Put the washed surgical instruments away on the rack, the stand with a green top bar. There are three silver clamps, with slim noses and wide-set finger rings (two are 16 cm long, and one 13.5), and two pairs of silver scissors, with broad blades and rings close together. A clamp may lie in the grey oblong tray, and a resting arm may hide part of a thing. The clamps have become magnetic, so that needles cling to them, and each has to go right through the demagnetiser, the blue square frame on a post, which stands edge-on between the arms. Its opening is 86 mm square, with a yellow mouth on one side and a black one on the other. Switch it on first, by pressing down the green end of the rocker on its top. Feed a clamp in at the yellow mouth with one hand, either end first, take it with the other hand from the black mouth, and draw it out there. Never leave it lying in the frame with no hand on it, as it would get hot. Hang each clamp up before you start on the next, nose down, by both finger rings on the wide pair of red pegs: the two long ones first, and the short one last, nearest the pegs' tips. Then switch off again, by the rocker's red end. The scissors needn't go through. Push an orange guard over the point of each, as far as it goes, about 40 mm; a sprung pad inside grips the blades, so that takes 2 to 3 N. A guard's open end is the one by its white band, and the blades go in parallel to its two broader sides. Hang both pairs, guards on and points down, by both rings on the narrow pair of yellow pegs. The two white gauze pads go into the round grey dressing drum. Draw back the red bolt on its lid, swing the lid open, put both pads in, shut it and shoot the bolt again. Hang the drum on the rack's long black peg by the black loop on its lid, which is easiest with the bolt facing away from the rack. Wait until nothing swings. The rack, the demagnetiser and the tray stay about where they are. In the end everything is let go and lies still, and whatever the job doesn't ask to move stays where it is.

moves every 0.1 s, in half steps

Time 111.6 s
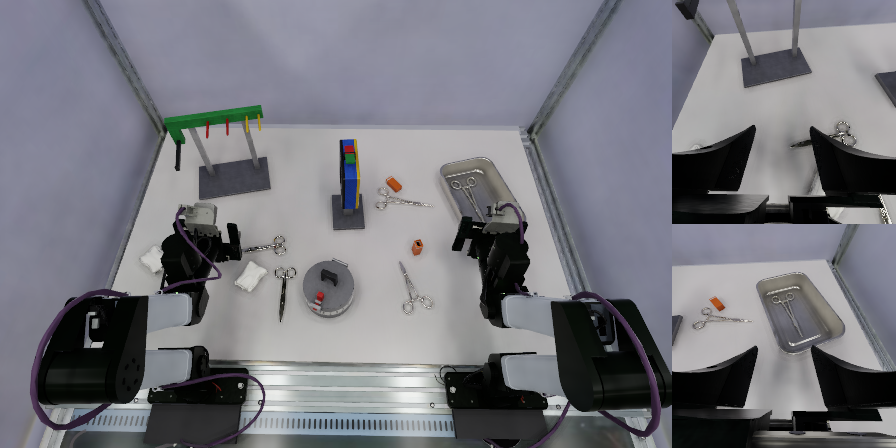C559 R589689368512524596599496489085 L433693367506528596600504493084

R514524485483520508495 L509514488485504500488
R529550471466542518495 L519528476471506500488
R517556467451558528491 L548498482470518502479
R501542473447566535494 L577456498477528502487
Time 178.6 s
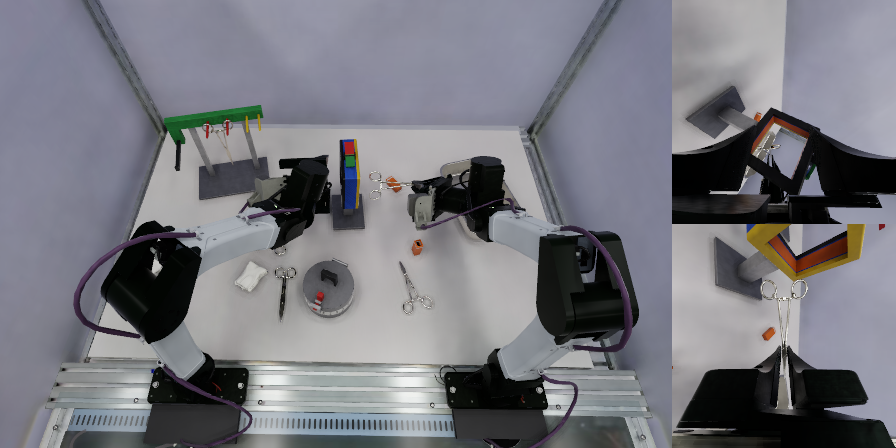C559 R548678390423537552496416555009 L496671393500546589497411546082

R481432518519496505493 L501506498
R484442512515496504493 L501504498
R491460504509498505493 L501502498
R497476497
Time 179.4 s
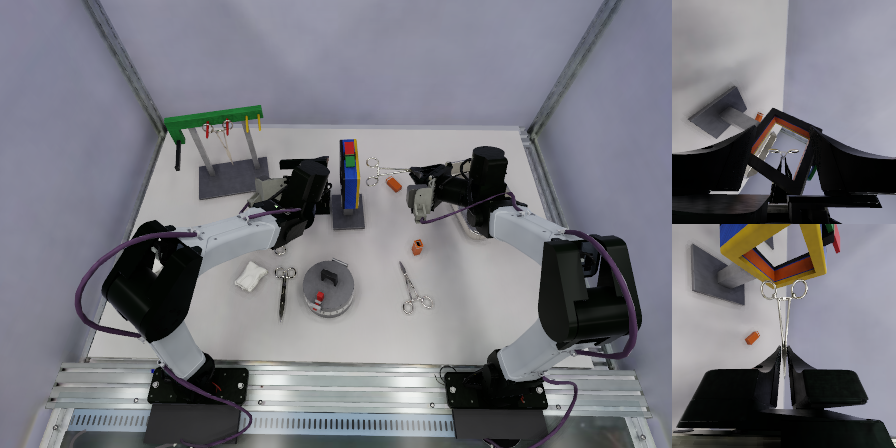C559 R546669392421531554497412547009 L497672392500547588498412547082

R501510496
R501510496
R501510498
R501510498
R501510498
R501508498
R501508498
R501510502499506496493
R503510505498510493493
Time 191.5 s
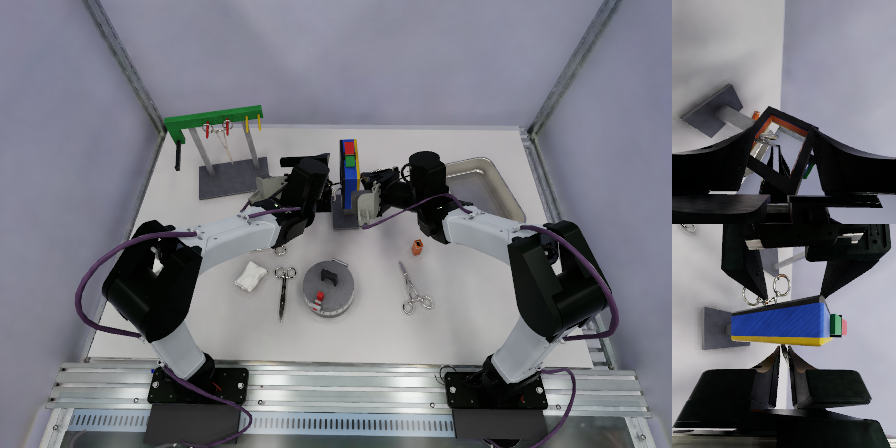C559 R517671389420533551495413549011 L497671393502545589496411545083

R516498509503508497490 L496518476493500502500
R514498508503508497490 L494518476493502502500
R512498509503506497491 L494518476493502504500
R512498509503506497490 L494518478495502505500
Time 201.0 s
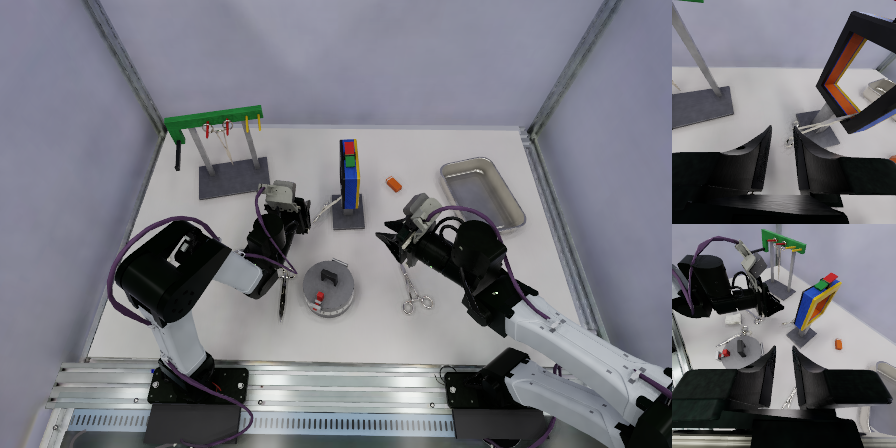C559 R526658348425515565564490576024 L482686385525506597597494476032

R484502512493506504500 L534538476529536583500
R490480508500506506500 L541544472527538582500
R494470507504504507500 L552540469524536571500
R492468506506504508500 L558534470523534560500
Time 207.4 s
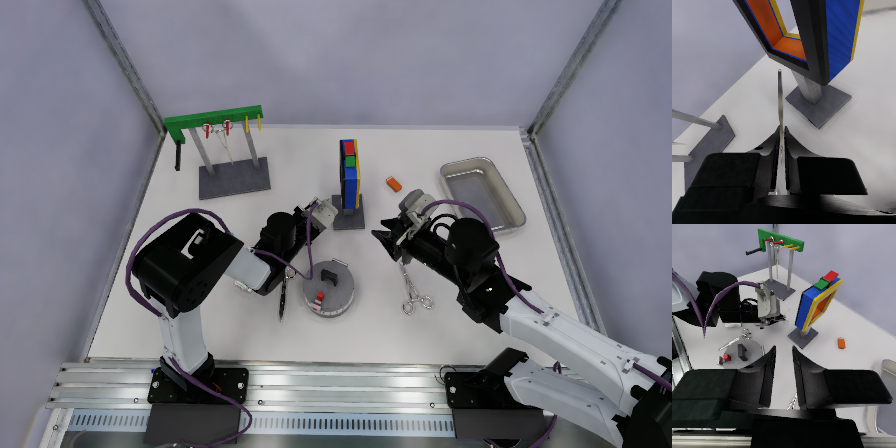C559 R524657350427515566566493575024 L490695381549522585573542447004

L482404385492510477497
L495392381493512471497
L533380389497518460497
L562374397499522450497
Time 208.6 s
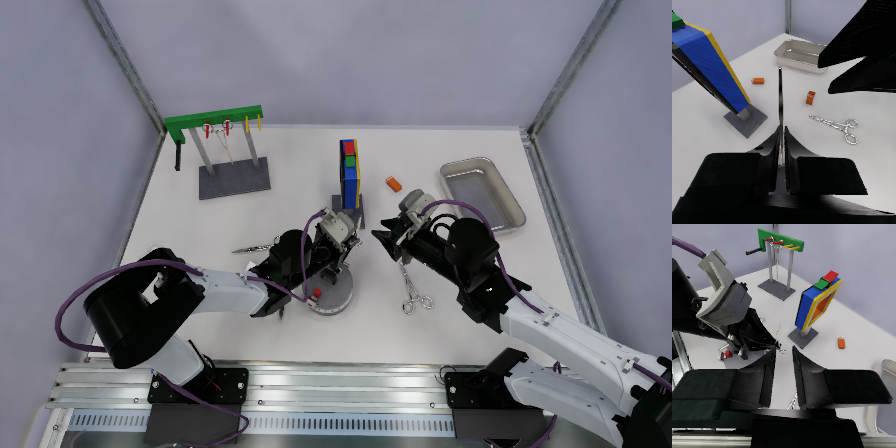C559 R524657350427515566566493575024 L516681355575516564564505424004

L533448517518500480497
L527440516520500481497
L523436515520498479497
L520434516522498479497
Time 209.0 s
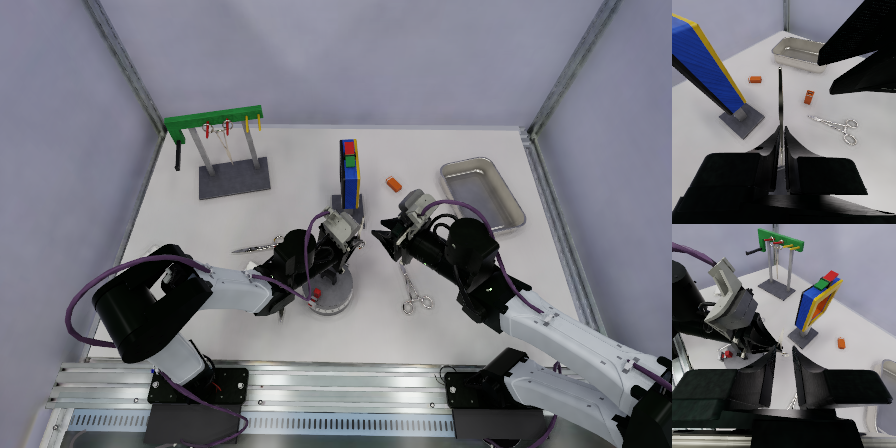C559 R524657350427515566566493575025 L517683355575517563564504423004

L519434515522498479497
L518434517522498481497
L517438515519498482497
L511444513519498484497
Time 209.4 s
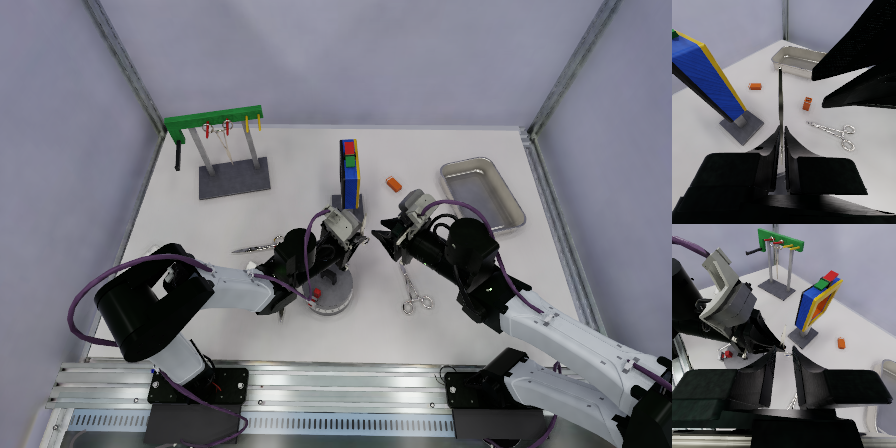C559 R524657350427515566566493575025 L519679356576512563563504423004

L506458510514498487497
L502472507511498491497
L498482506508498494497
L499490504
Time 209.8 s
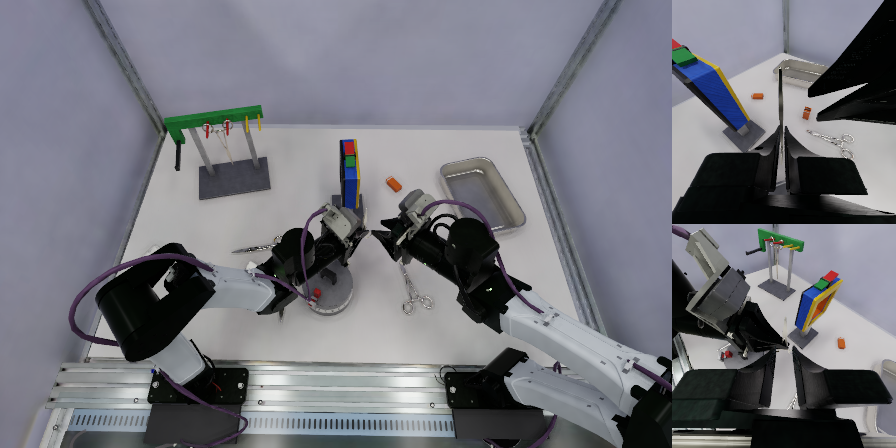C559 R524657350427515566566493575025 L520674357577504564564505423004

hold
L498504499
L498506499
L498508499
L498508499
L498508499
L498506499
L498506499
L498506499
L498506499
R491494512501502502500 L499506498
R481488524503502505500 L498506499
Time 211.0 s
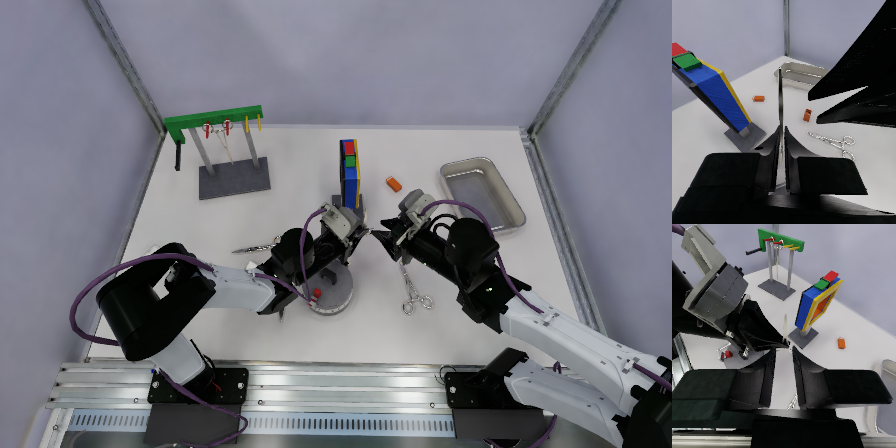C559 R524658350426515566566493575025 L520674358576503565564506424004

R471490531 L498506499
R466488540501502504500 L498506499
R467482537501502504500 L498506499
R470480533502502507500 L498504499
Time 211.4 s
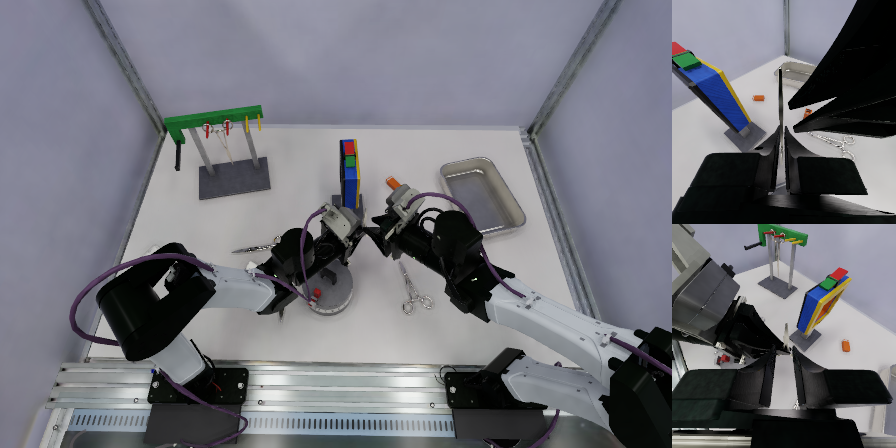C559 R519660353426518565565493576025 L520674358576503564564505424004

R479478523502502507500 L498504499
R487482517502504507500
R492478512502504507500
R495476511502504507500
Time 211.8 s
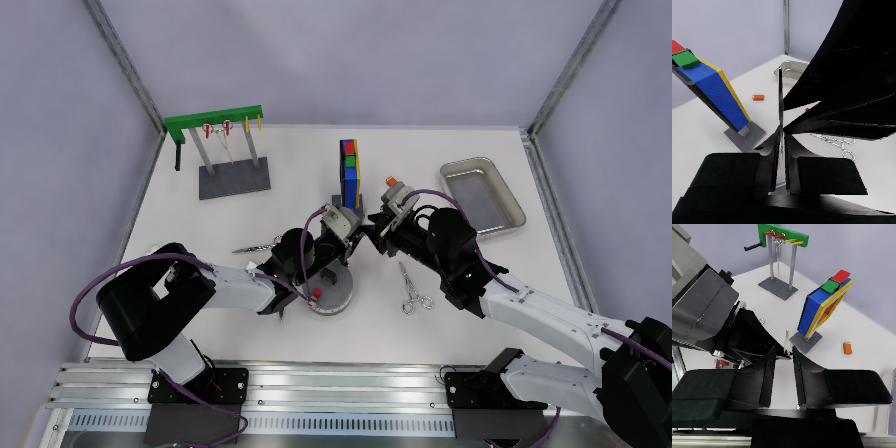C559 R518660354426517565565494576025 L520674358576504564564505424004

R495478511503504505500
R495478511503504505500
R495482511503502505476
R498492508501502502476
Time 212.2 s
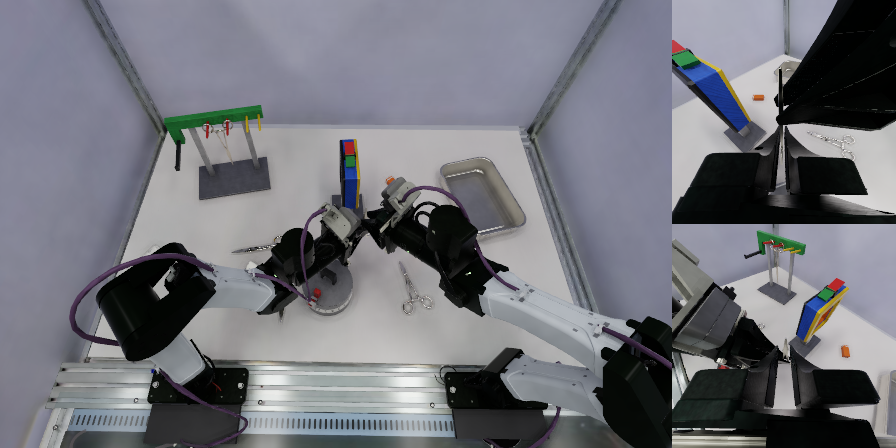C559 R517658356427515566566494575013 L520674358576504565564505424004

R499500504499500502485
R498500499500498500492
R498500499500498500492
R500500500500498500492
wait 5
R497500497
R497500497
R497500497
hold
hold
hold
L501498498500500500517
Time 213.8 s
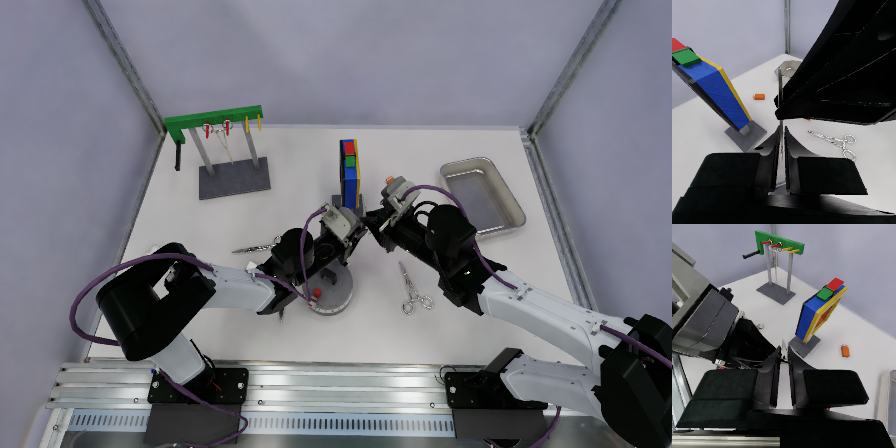C559 R517658356427515567566494574009 L520675358576504565565506424004

L501498498500500500517
L501498498500500500515
R505500504
R509500507500508500492
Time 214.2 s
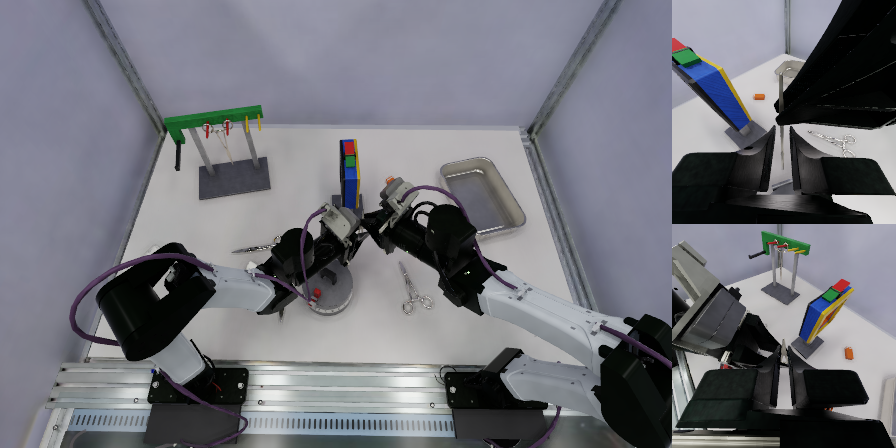C559 R516658355425515564564495577009 L520675358576504565565506424020

R509500507500508500492
R509500507500506500492
R509500507500506500492 L485490486
R507500504 L470482473
L437472464490494483513
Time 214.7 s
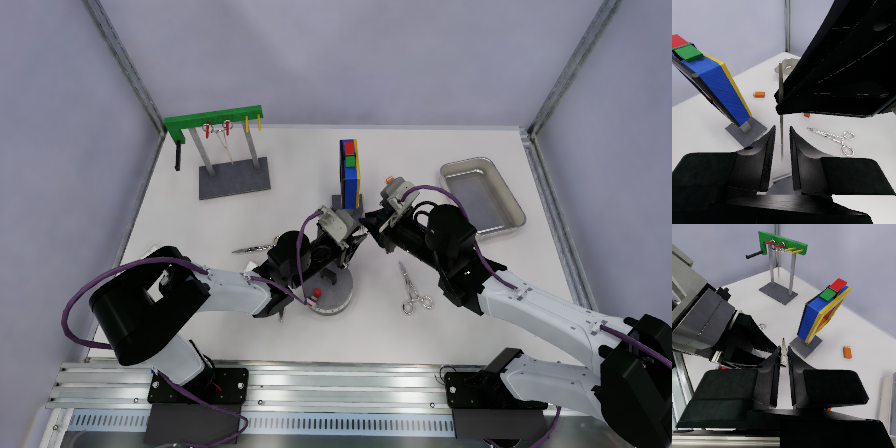C559 R517658356426515565565494575009 L517674355576505565565505424021

L416460467478488465513
L402478500464472451518
L399494537453460444510
L408500564450452439515
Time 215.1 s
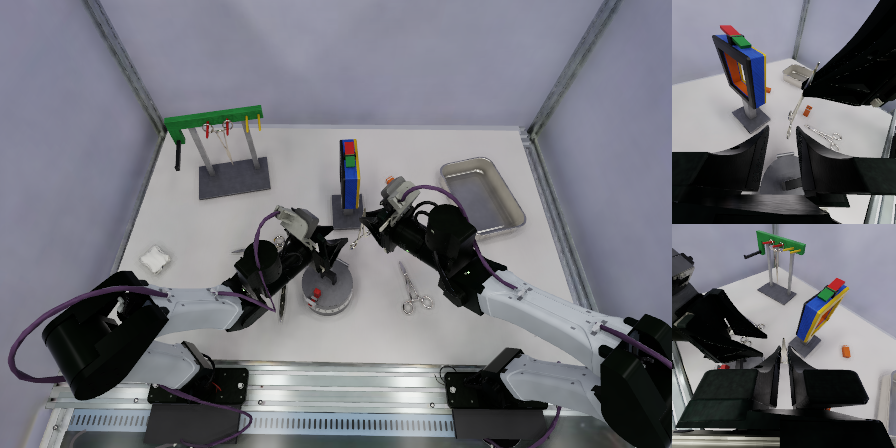C559 R517658356426515566566494575009 L503671354568501573572482433042

L413502569449450436510
R506494493491500512492 L422502566452448435515
R513490491482498526492 L427510563449446436510
R546496504468510541492 L432520558447446438515
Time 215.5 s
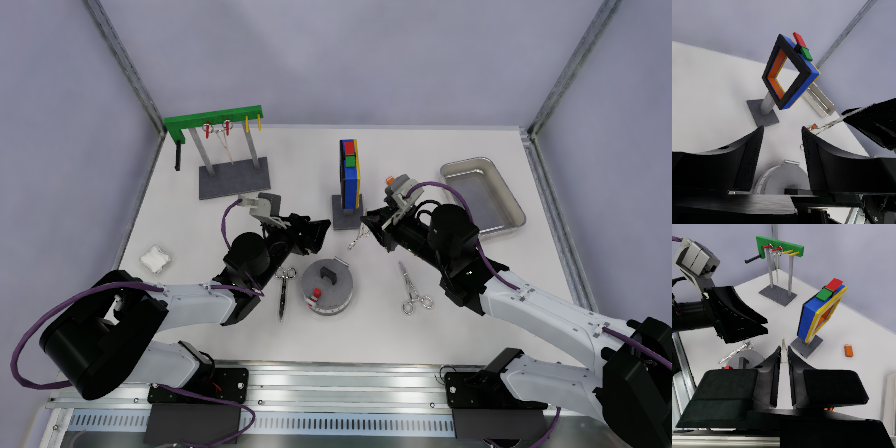C559 R518656356427513567567501574009 L492672363548503587576449460059

R578510517457520550492 L436530559444444441509
R597526533450530555492 L446528560444444441515
R600534538445534557492 L458520563446442440510
R590530541446534560492 L469516562448442440516
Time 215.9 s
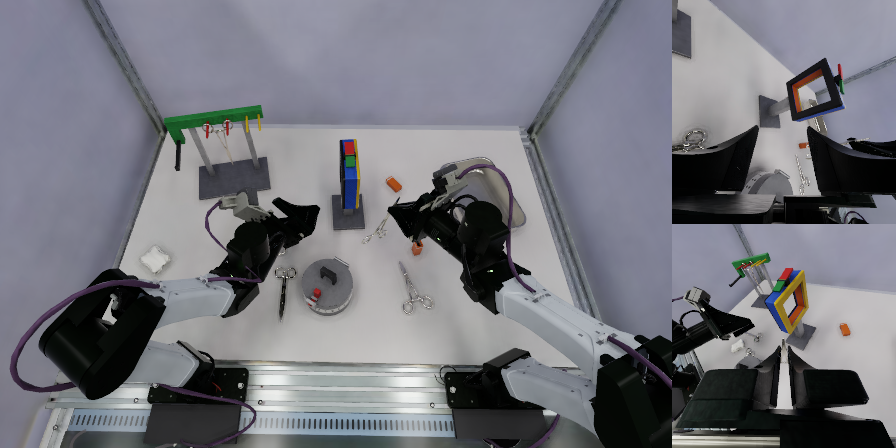C559 R535659363438511578576533556009 L485675370528516595564424493076

R583528544446534560492 L474522557447440442509
R573534545446536562492 L479528554447440444507
R566544545444536561492 L482528551447440444500
R560548547441538563492 L494522550449440444500
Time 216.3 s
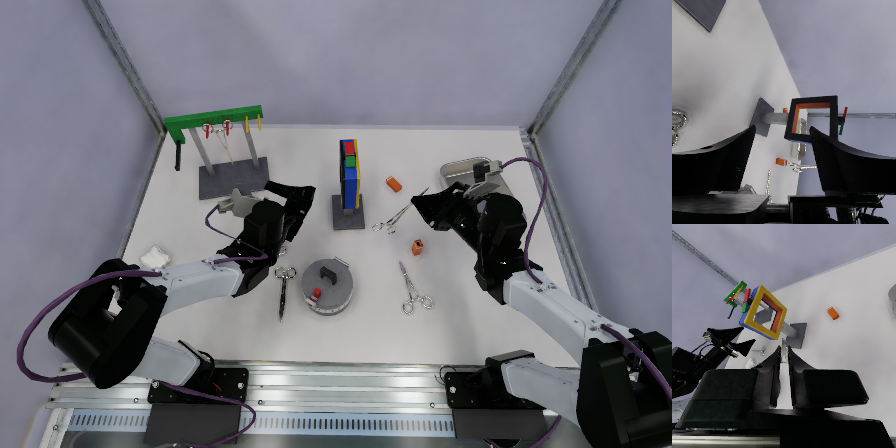C559 R549663371452515586571564528009 L485676378511532594538411525083

R559544551441542563492 L503516549451442445500
R551538556443544563492 L525494552462452448500
R548536559444546561492 L543478553474460451500
R539538556442548561492 L547484548484472467500
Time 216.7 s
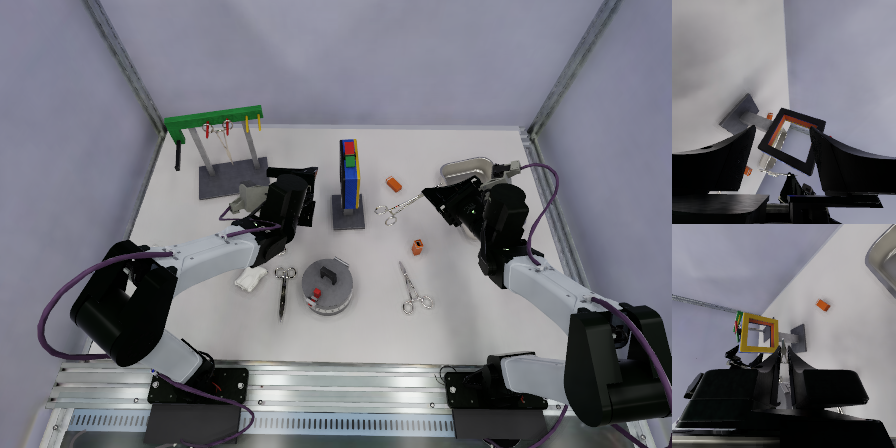C559 R556667379465525590552586496009 L490672386503544590508410543083

R531544554440548560492 L546494546489480478500
R522544556442548559492 L530508535492486492500
R517544559445548557492 L521514529492490498500
R506536560453542551492 L511508520496492501500
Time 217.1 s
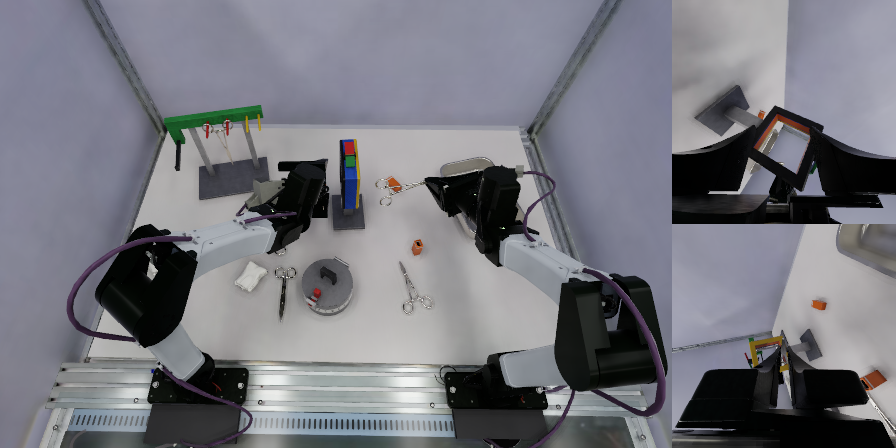C559 R559670388475538589523592467009 L496672391503547588499412547083

R496524559461536543492 L505502514498494501500
R476518543473524530492 L499498510498494501500
R454514525480512519492 L497498510499494502500
R447520504485502510492 L499498510499494502500
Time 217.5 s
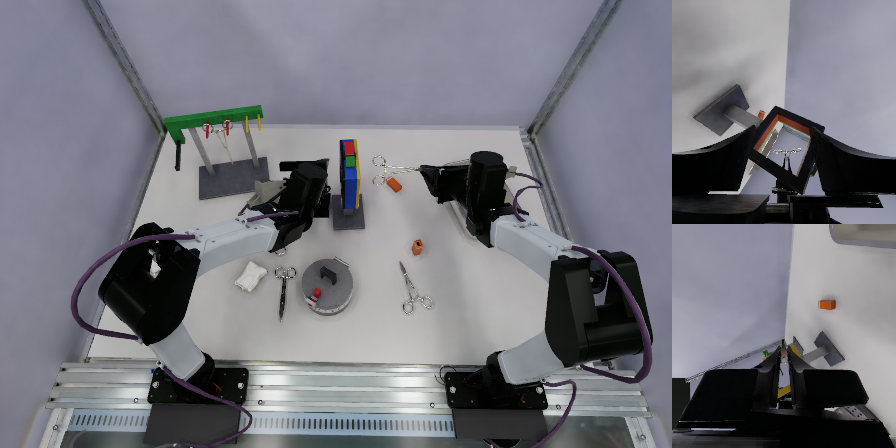C559 R556670395479543588504590457009 L497673391502547588498412547083

R451524497486498505492 L499496510
R474524497489500501492 L500496508
R488522499490500499492 L499500504
R496520501490502499492 L498502501
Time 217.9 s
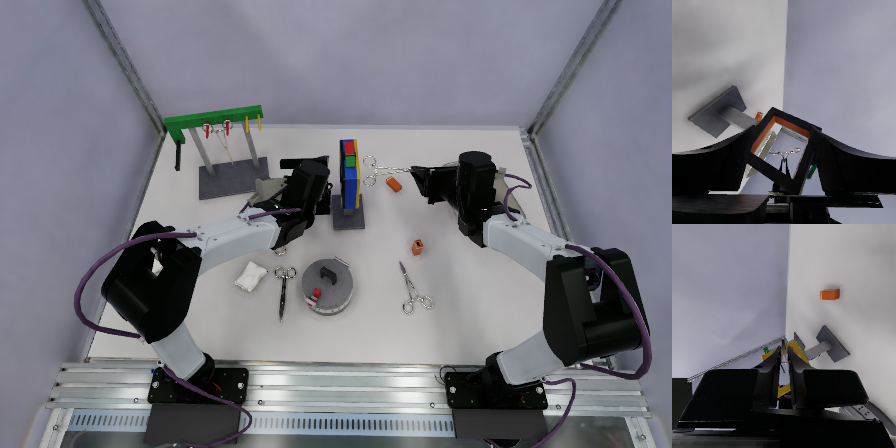C559 R552670394477544587502590456009 L497672392500547588498412547083

R496520501492500498492 L498504499
R496520501492500498492
R496520501492500498492
R494518500492500498492
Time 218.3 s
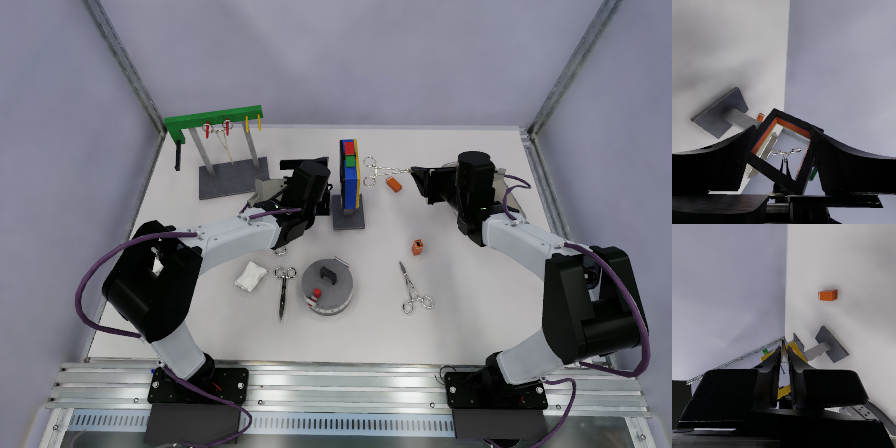C559 R552671395478545586502589454009 L496673392499547588498412547083

R494514498494498498492
R497506497
hold
hold
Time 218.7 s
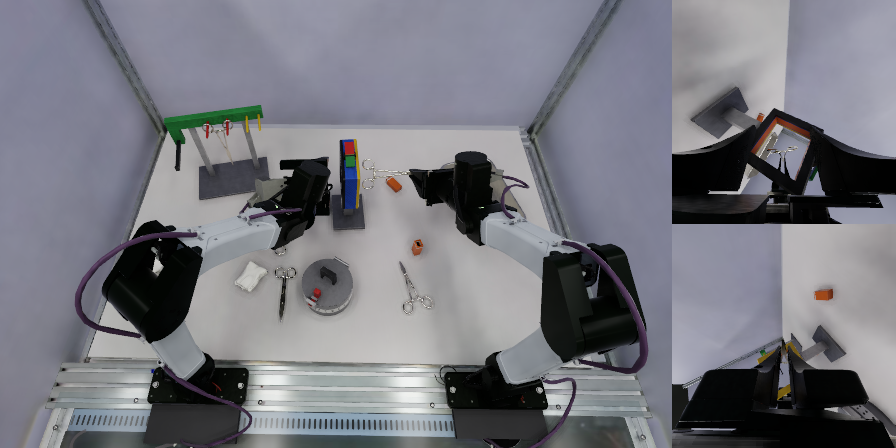C559 R551673394478547585503588452009 L496673392499547588498412547083

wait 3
R495492503514496502492
R491486504528492504492
R483494508526500503492
R479510509519508499492
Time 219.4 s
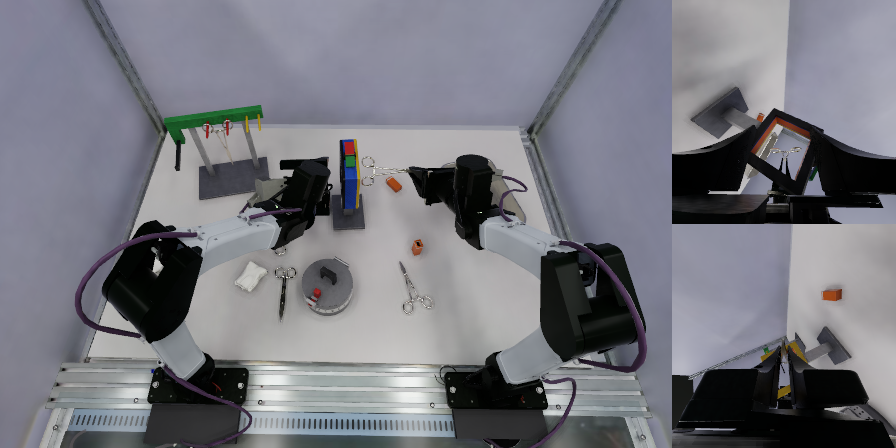C559 R550672395477540588502591459009 L496673392499547588498412547083

R443516503511508499492
R412514495507504498492
R411510492
R422502495504502501492
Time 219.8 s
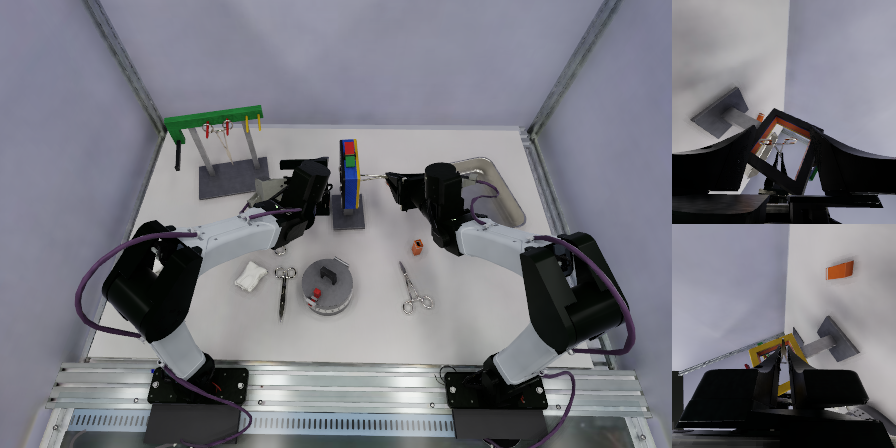C559 R535675393475539588504592460009 L496673392499547588498412547083

R447496504504504501492
R459496505504504501492
R464494505
R459494499503500503492 L504498501
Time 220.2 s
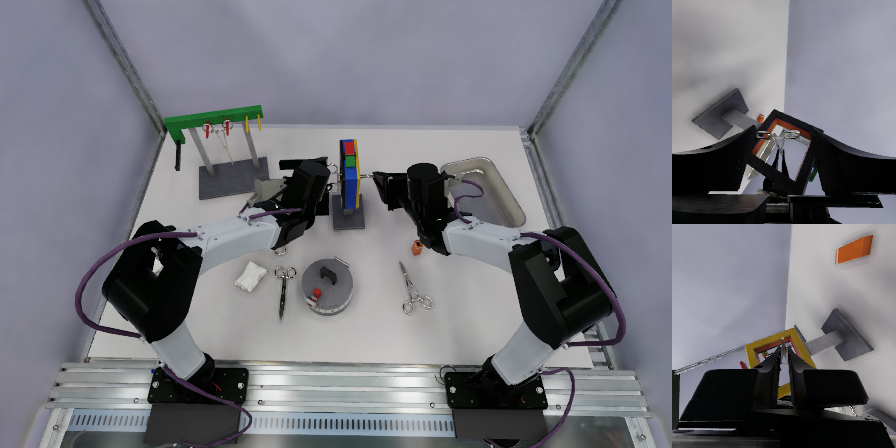C559 R528674394475538589504592461009 L496673392499547588499412547084

R466498497 L504498501
R484502498 L504498501
L502496501
L501496502
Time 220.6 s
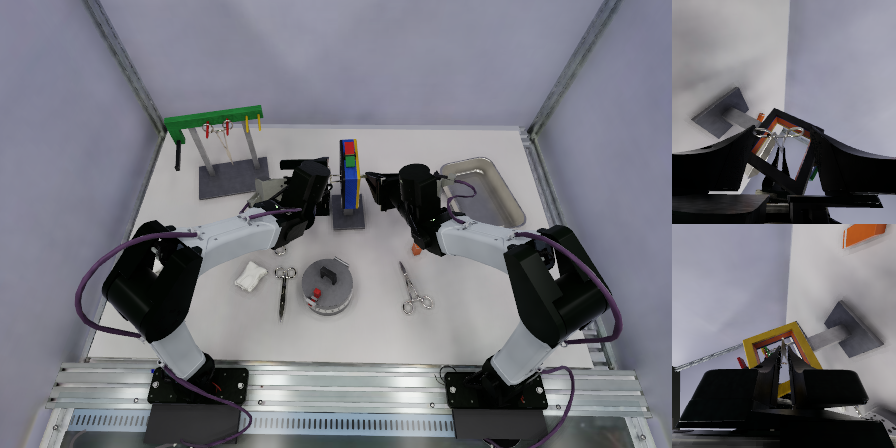C559 R525674393473538589503592462009 L496673392500547588499412547084

hold
hold
hold
hold
hold
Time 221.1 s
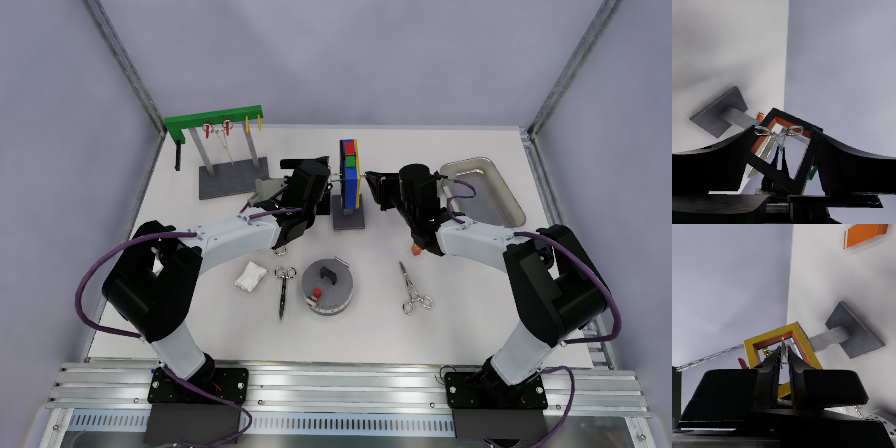C559 R525673394474537589503593462009 L497672392500547588498412547084

hold
hold
R501504498
R501504498
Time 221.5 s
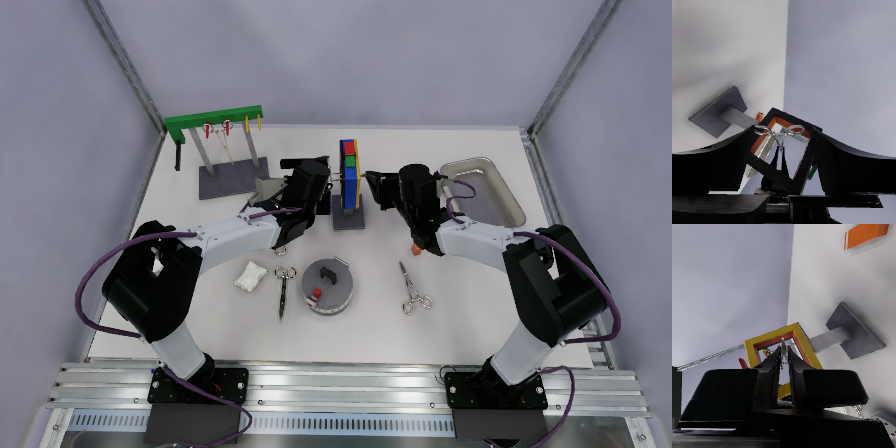C559 R525673394474537589503593463009 L497672392500547588498412547084

R501504498 L497506497
R501504498 L497510495
R501504498 L497510495
R501504498 L495512495
R499504498 L495512495498500501460
R499506498 L495512495498500501460
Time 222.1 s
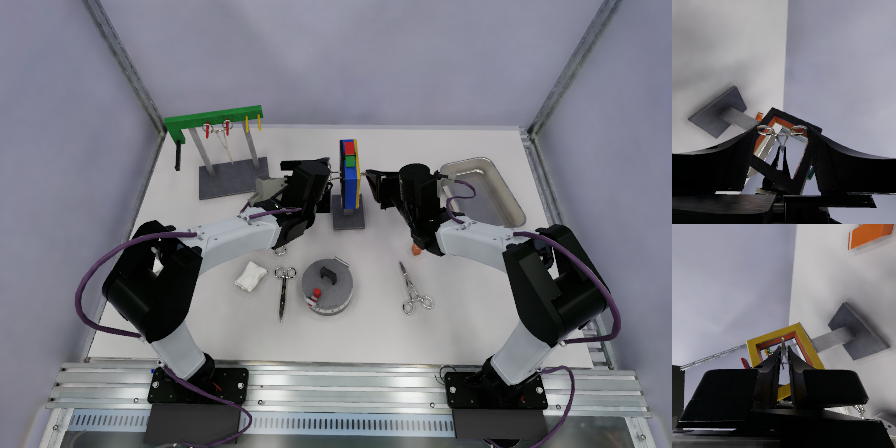C559 R525672394474535590502593464009 L497672392500547588498412547074

R499510496 L495512495498500501460
R499510496 L495512495498500501460
R499510496 L495512495498500501460
R499512496 L495512495498500501460
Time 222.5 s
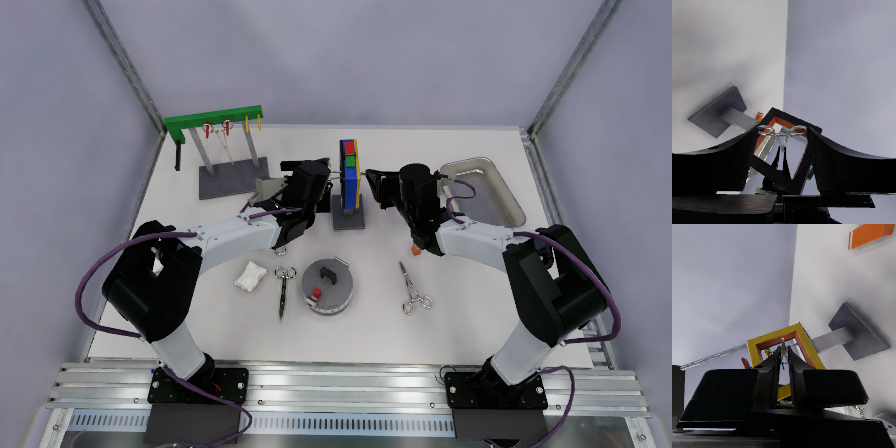C559 R525672394474535590502593464009 L497672392500547588498412547073

R499510496 L495510495
R499510496 L497510495
R501508496 L497508497
R501506498 L497504497
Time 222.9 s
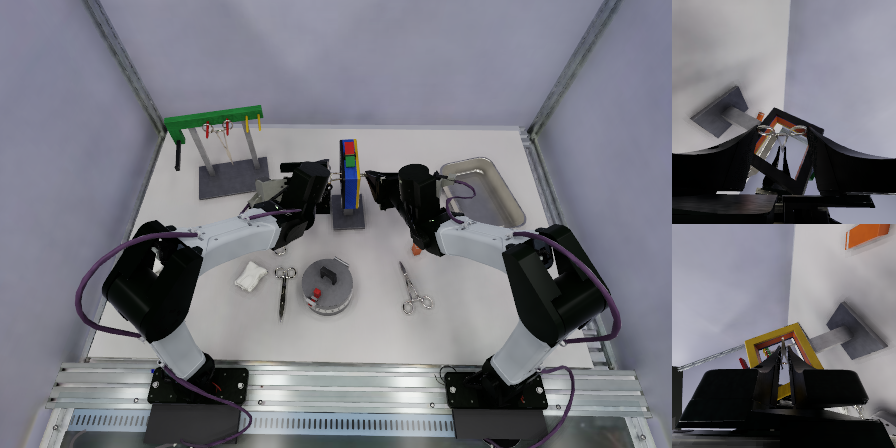C559 R525673394474537589502593463009 L497673392500547588497412547073

R501504498 L496504499
hold
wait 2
R500502500501500498516
R500502500501500498516
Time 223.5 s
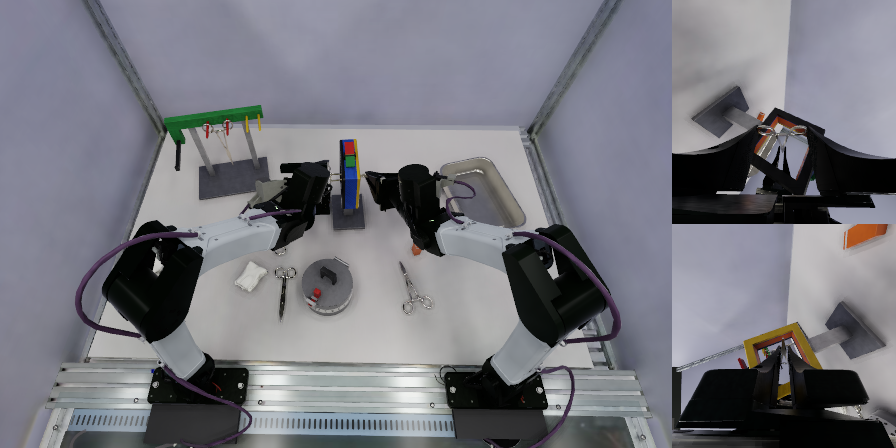C559 R525674393474538589503592462016 L497673392500547588498412547073

R500500500501500498515
R499494502
R499488504
R499488504
R499488504
R508494477498492499500 L495492496503506497490
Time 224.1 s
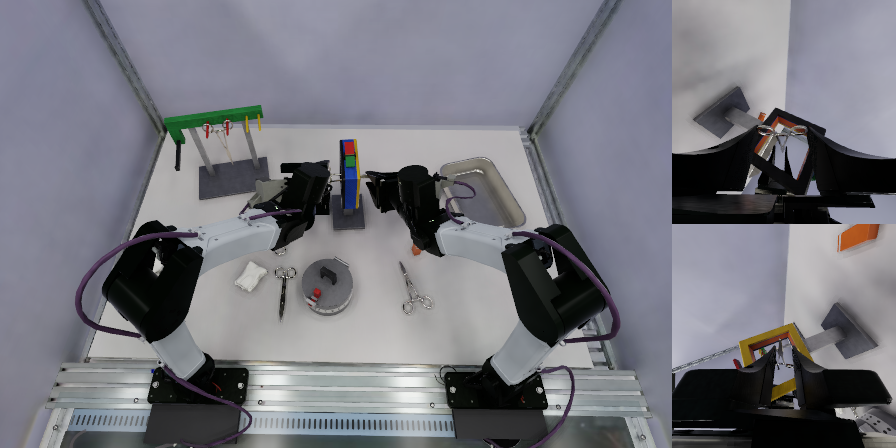C559 R525675393474539588505592461024 L497674392500548588499412548073

R519500453493484496500 L491484495504512495490
R528522421479460478500 L457482490504518495490
R531528403471442463500 L425468492507518491490
R540528405469434454507 L364466496509506496490
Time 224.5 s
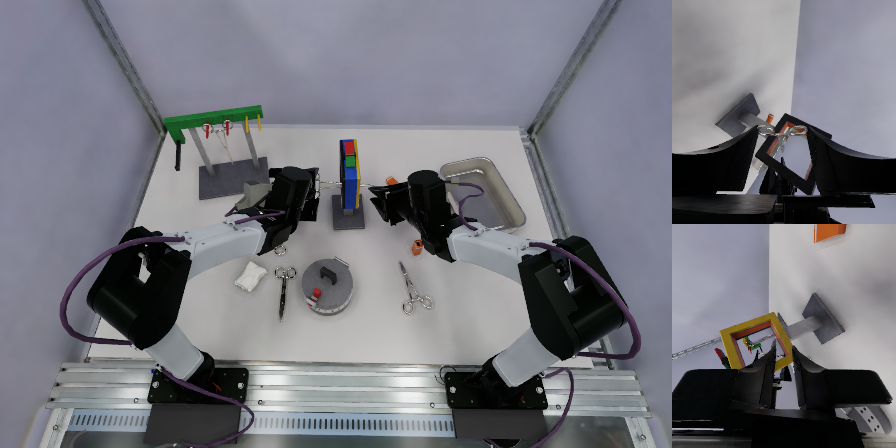C559 R528680383465550579521586454025 L487677389504551586502414551073

R544540406466430449507 L328476498508496502490
R543538412467430447512 L345476505511502528490
R543524419471430448507 L378472512511510551490
R542512422474430449509 L428458520514520568490
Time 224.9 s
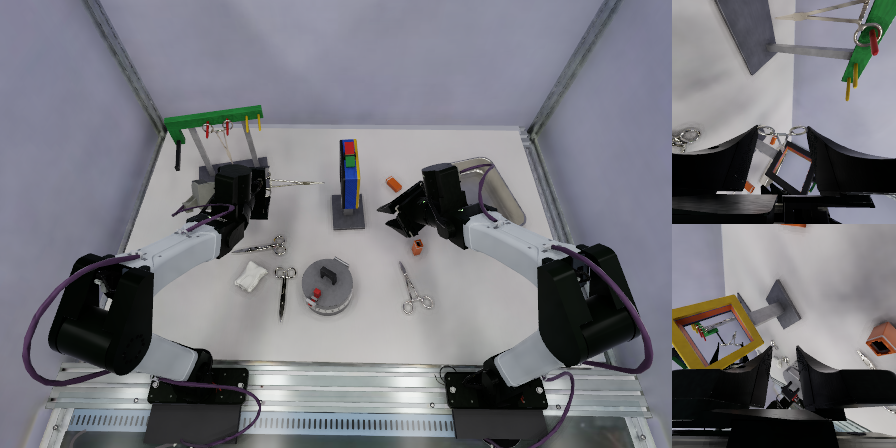C559 R534686373460571558555569454037 L460676390492550586511414550073

R544512423474430449505 L455450521516524579490
R544514423472430451507 L461436529519522582490
R546522423468432450500 L458418538527520584490
R550528424467432447507 L456402546531518583490
